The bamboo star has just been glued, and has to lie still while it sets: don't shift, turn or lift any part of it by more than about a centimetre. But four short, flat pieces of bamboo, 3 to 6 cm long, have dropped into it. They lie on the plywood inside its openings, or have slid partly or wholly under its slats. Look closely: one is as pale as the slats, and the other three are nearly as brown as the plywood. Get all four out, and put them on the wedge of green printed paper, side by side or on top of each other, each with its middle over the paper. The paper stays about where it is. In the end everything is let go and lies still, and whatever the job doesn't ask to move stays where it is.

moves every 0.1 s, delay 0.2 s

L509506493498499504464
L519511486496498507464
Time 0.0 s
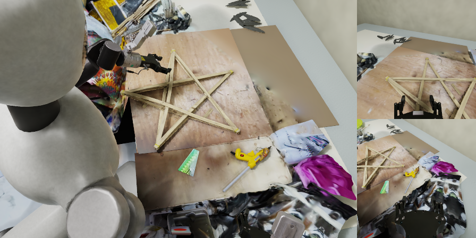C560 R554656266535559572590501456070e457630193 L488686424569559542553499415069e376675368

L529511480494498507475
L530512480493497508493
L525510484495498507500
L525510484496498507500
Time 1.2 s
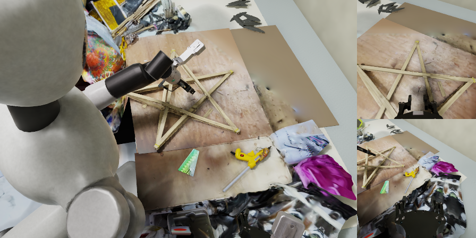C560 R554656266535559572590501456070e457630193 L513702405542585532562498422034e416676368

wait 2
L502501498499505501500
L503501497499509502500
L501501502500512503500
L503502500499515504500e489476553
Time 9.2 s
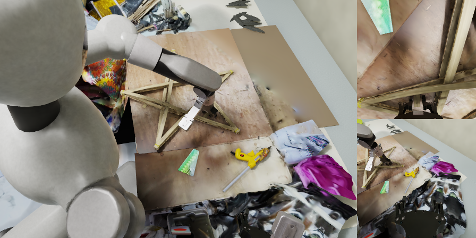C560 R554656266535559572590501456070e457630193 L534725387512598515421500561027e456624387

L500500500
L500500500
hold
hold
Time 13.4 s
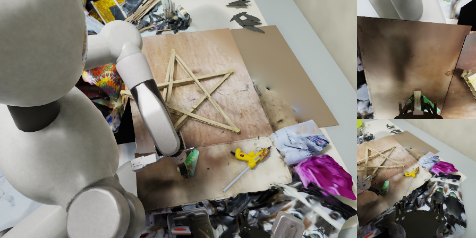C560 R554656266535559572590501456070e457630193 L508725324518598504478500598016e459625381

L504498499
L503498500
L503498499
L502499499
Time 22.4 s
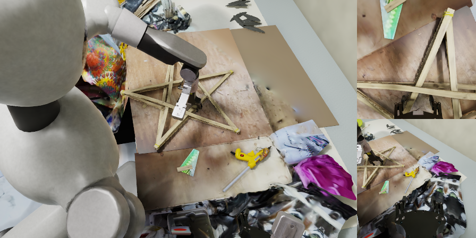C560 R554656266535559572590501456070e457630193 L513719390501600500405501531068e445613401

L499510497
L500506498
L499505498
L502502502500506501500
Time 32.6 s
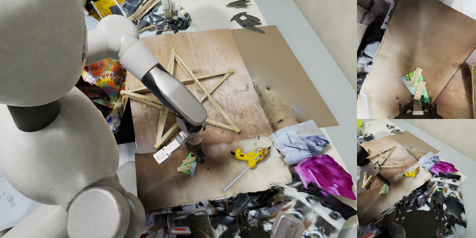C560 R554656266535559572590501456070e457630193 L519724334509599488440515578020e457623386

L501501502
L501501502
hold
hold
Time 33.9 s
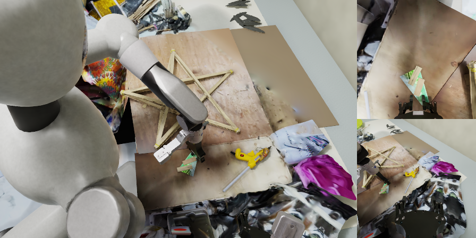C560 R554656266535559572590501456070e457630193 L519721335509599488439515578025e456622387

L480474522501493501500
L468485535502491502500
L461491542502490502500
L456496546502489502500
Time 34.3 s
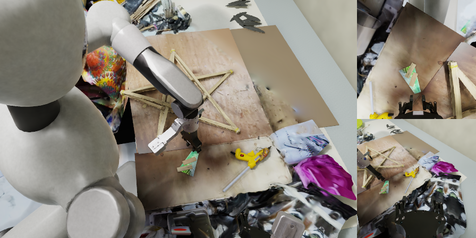C560 R554656266535559572590501456070e457630193 L513709342508599490434513574025e450616396

L455497546502488503500e460480530
L454497546502488503500e459478526
L456495548503489502500
L455496547503488503500
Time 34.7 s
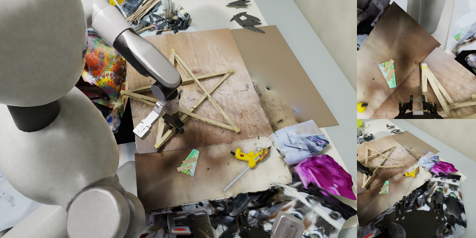C560 R554656266535559572590501456070e457630193 L495707360507600494422509562025e434610409

L455497546502488503500
L455497546502488503500
L455496546502488504500e450486509
L462498537501490503500e460488504
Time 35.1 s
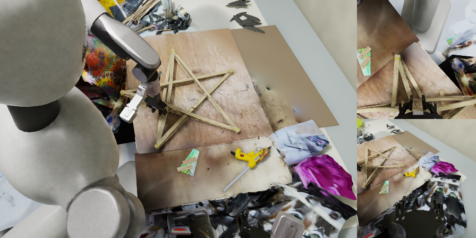C560 R554656266535559572590501456070e457630193 L477706379504600498412504548025e415605417

L470500530501492502500
L482505517500496501500
L492509506
L497506501
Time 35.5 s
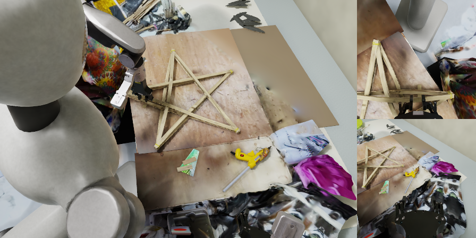C560 R554656266535559572590501456070e457630193 L464706393500600500407500536025e400602419

L498503500
hold
hold
hold
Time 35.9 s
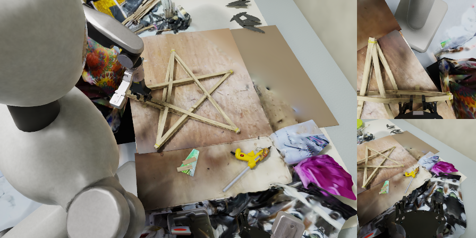C560 R554656266535559572590501456070e457630193 L463707394500600500407500536025e399603419

L497508498
L495516496
L496520497
L498520499
L499519501
L499520500
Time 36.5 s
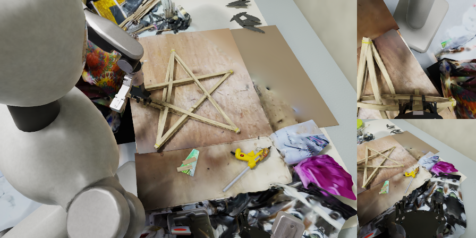C560 R554656266535559572590501456070e457630193 L462713393501600500407501536025e400605419

L499520500
L499520500
L499515500
L499510500e501511500
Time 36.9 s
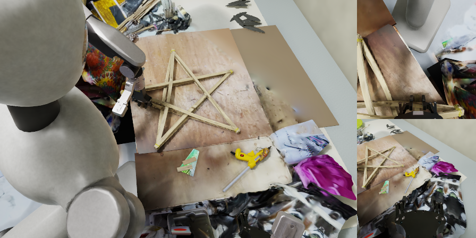C560 R554656266535559572590501456070e457630193 L462721394501600500407501536025e403609419

L500506500e499510500
L500504499
L500502500500499500492
L500502500501499500492
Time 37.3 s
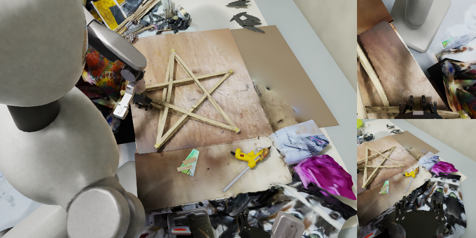C560 R554656266535559572590501456070e457630193 L462725394500600500407500536025e403612419

L500502500500500500487
L501501499500501500491
L500499499500500500495
L500498499500500500495
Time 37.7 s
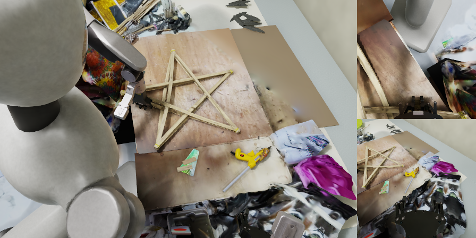C560 R554656266535559572590501456070e457630193 L462726394500600500406500535015e403612419

L497498492500500500495
L495499485500500500505
L493500481
L491500480
L491500479
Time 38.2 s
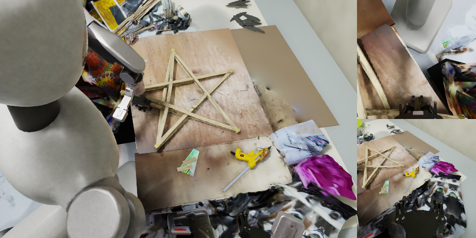C560 R554656266535559572590501456070e457630193 L461725391500600500406500535015e404613419

L492500479
L493498483
L494495487e498503500
L497488493
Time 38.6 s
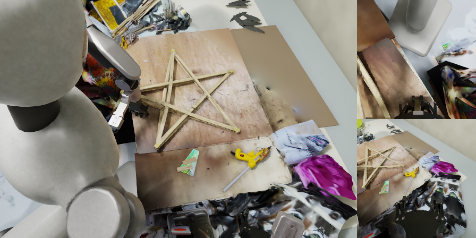C560 R554656266535559572590501456070e457630193 L458725383500600500406500535015e404613419

L500483497
L502475500
L501470499
L502468500
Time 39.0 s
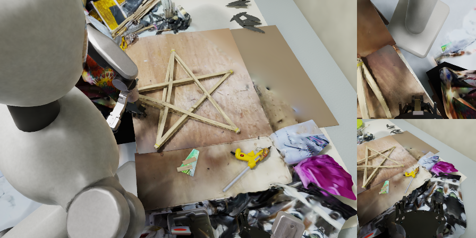C560 R554656266535559572590501456070e457630193 L456720381499600500406499535015e402612419

L502468500
L503481500
L503493500e502492500
Le503494500
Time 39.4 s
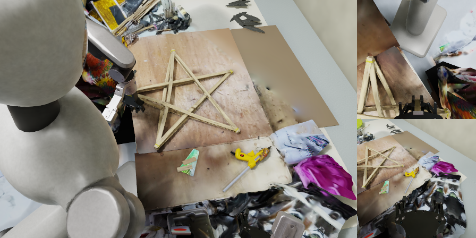C560 R554656266535559572590501456070e457630193 L456709381499600500406500535015e398607419

hold
hold
hold
L504495494500496500500
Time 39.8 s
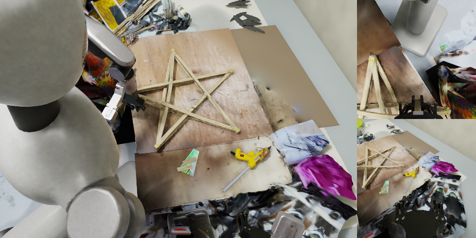C560 R554656266535559572590501456070e457630193 L457708381500600500406500535015e399605419

L508490489500492500500
L518493477500486500500
L524499468500480500500e543505495
L527502463500478500500e548510492
L528503464500477500500
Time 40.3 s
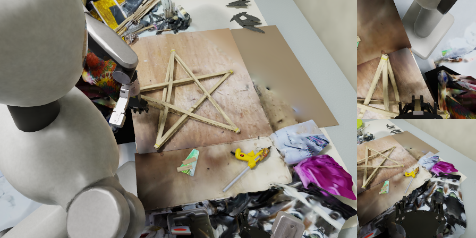C560 R554656266535559572590501456070e457630193 L461705374499600500401499517015e406607419

L528504462499477499500
L528504462499477499500
L527504461499477500500
L528504461499477500500
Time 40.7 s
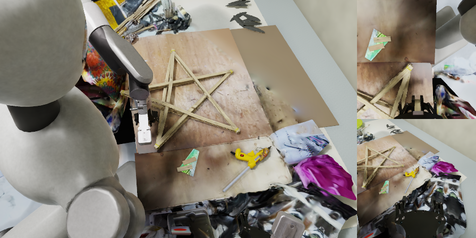C560 R554656266535559572590501456070e457630193 L473707360500600501402500481015e424613414

L526504471501481500500
L525505478503480500500e546472469
L519508485504485500500e535480474
L513510493503490500500e524486480
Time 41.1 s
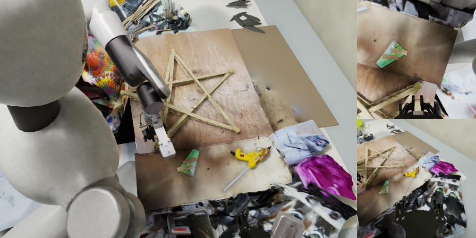C560 R554656266535559572590501456070e457630193 L481708347499600497410498457015e438613407

L506507500502497499500
L502502503
hold
hold
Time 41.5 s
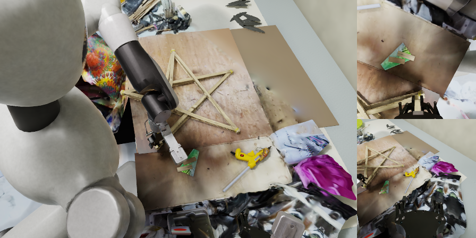C560 R554656266535559572590501456070e457630193 L485711344500600499415499447015e446609401

hold
L508501488
L515503475
L513502476
L513502476e520491478
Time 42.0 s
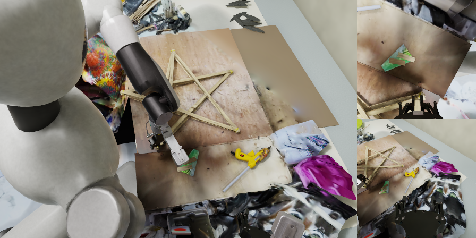C560 R554656266535559572590501456070e457630193 L486711341500600500415500447015e448609398

L517502473e523488471
L517501480
L511510485500500499500
L509518487e511504483
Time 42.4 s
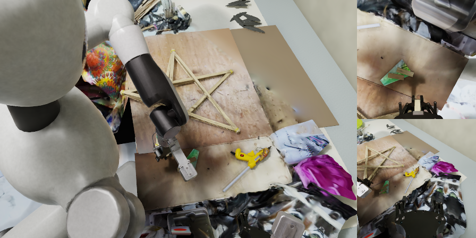C560 R554656266535559572590501456070e457630193 L492712330500600499415499447015e457609389

L503525493e509506486
L500527502
L494522507
L491514509
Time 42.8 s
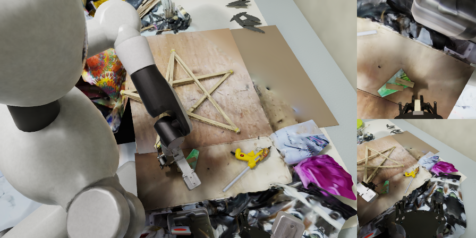C560 R554656266535559572590501456070e457630193 L495719326501600499415500447015e460611383

L490507513
L489504514
L489502514
L490501515
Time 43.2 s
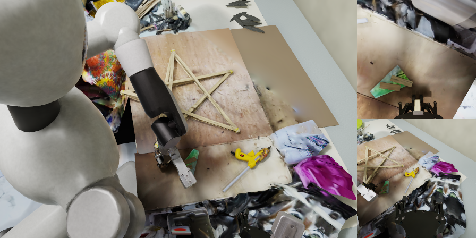C560 R554656266535559572590501456070e457630193 L491725330500600499415500447015e459614385

L490501515
L490501515
L497500511500501500500
L505500508500503500500
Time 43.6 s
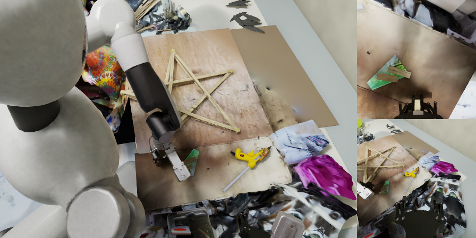C560 R554656266535559572590501456070e457630193 L487725335500600499415500447015e456613390

L510500509500504499500
L511500511500505499500
L512500511501505500500
L515500510501505500500e501500498
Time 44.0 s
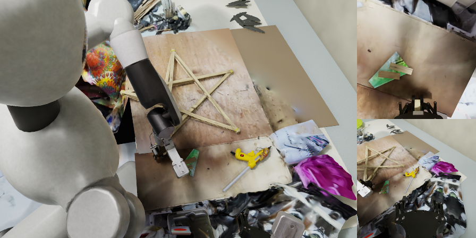C560 R554656266535559572590501456070e457630193 L488725338500600498413499452015e456610391

L515500507501507500500e501502498
L513500503500509500500
L512500502500512499500
L512500504500513499500e502499497
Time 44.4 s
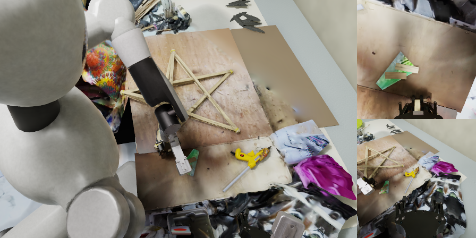C560 R554656266535559572590501456070e457630193 L493725341500600498408499461015e456609389

L511499504501515500500e501503499
L510500501500515500500
L510500500500515500500
L509500502500516500500
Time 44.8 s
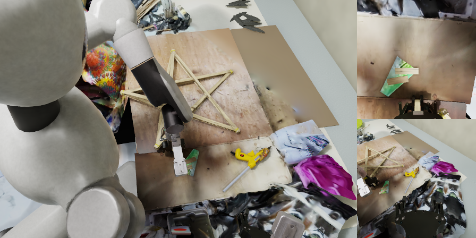C560 R554656266535559572590501456070e457630193 L498725341500600498401500484015e458608387

L508499502500516500500e499506501
L507499502501514500500e497511505
L505501497499510500500
L504500499500508500500
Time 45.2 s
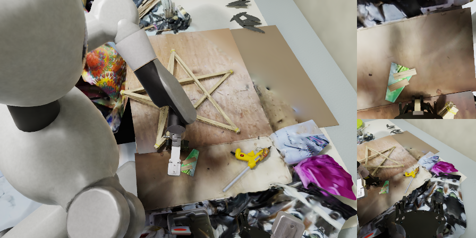C560 R554656266535559572590501456070e457630193 L500725342499600499400499506015e459607385

L501496501500505500500e495507507
L499492503e491508513
L497485497499500500500
L499477495500503500500
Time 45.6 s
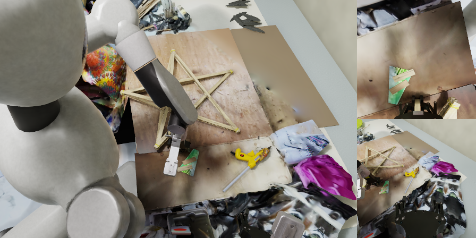C560 R554656266535559572590501456070e457630193 L501724342500600499401500517015e459609386

L501483497
L502494500e496503505
Le496507505
hold
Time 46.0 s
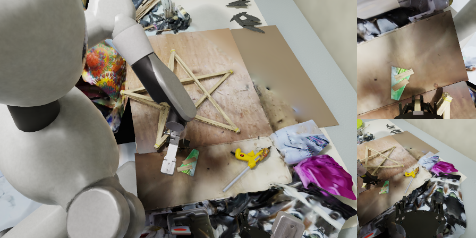C560 R554656266535559572590501456070e457630193 L501718341500600499402500520015e457606388

hold
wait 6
L504498486499504500500
L509495472498508500500
L513494457497512501500
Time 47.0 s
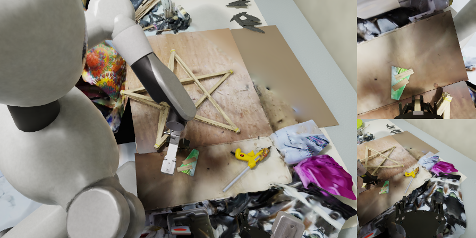C560 R554656266535559572590501456070e457630193 L501718340499600499402500520015e457609388

L515495452497513501500e510534480
L512504461498510500500e501553489
L503514468495504502500
L499517482497502502500
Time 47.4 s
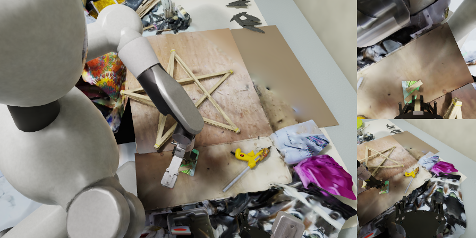C560 R554656266535559572590501456070e457630193 L507716326499600498407500536015e461615381

L498517490
L498513495
L498508496
L499503497
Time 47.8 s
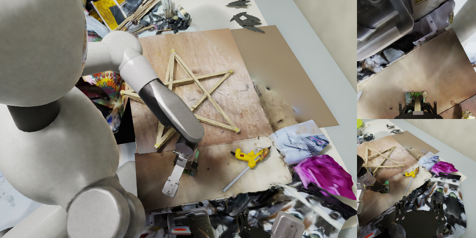C560 R554656266535559572590501456070e457630193 L508722321497600495407499538015e459631379

L500501497
L500500498500500499514
L499500497500500500507
L500499498
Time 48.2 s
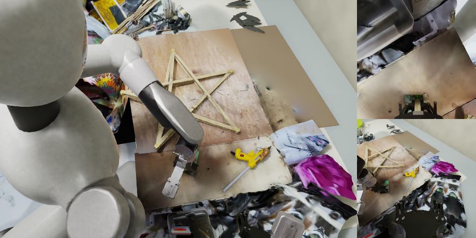C560 R554656266535559572590501456070e457630193 L508724321498600495407500537018e458633378

hold
hold
hold
hold
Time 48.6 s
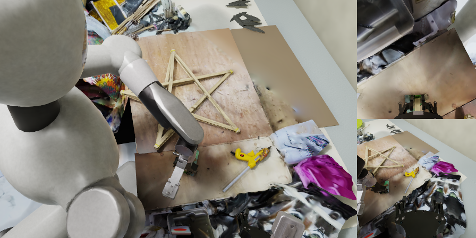C560 R554656266535559572590501456070e457630193 L508724320497600495407499538022e458633378

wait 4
L500497500
L500494500
L500483503
L500474507e502475512
L502479526500496499514e497473521
L504489544501493498514
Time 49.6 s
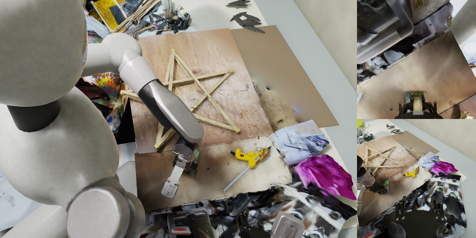C560 R554656266535559572590501456070e457630193 L507719320496600494407499538022e458631380

L502497555502490500510
L501499554501490500500
L501500548500491500500e485485524
L501500542500492500500e488483519
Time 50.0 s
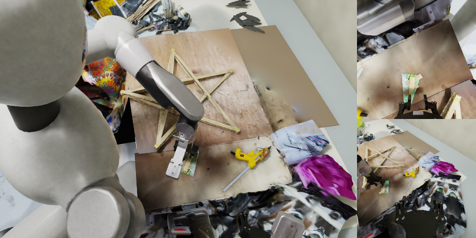C560 R554656266535559572590501456070e457630193 L508715336498600495404500528035e454624389

L502499534502495499500
L501500525501496499500
L499501512
L499501505e500495501
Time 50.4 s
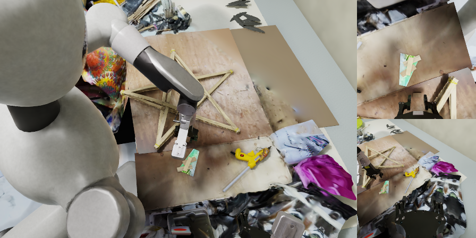C560 R554656266535559572590501456070e457630193 L509715351499600495402500519036e450620396

Le502495499
L500500502
hold
hold
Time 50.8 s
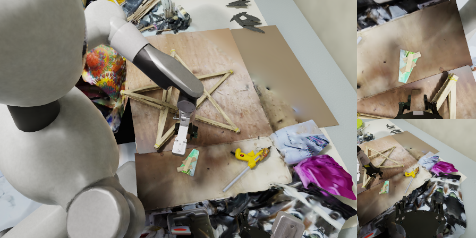C560 R554656266535559572590501456070e457630193 L509715353499600495402500518036e449619397

L500507502501504500500
L501515502501508500500
L500520501500505501500
L499522501
L499517501
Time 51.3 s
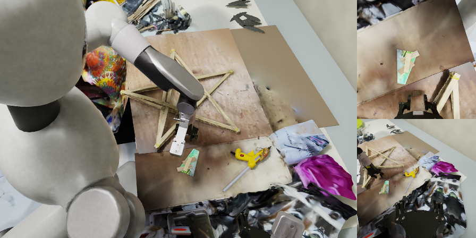C560 R554656266535559572590501456070e457630193 L509718353499600495403500524036e450620396

L499511500
L500506500
L500505500
L500503500500499500493
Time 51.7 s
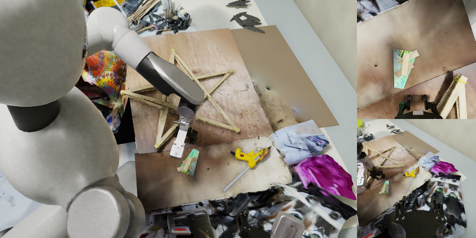C560 R554656266535559572590501456070e457630193 L509724353498600495403500525036e450623395

L500502500500499500493e502496499
L499502500500500500488e502495499
L500501501501501500491
L500501501500500500495
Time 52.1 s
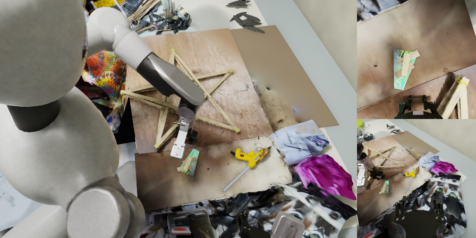C560 R554656266535559572590501456070e457630193 L509725353499600495403500524029e451623394

L500501501500500500495
L500501500500500500495
L500500500500500500505
L500499501
L500493501
L500487500
L500476500
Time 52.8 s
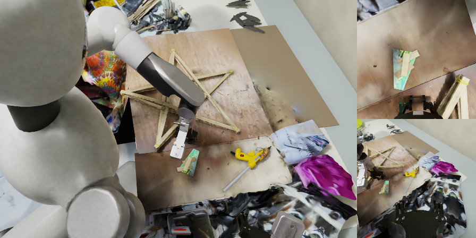C560 R554656266535559572590501456070e457630193 L509724353498600495403500525027e451621395

L500467500
L502477501
L502491501
hold
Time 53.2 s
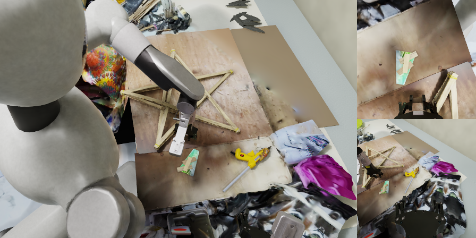C560 R554656266535559572590501456070e457630193 L509716353498600495403500525027e450617396

hold
L506499489
L513500478
L518503466
L519505464
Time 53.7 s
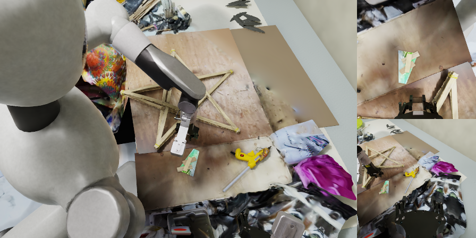C560 R554656266535559572590501456070e457630193 L510715351499600496403500524027e452617394

L513511473
L507517484
L502518494
L500516497
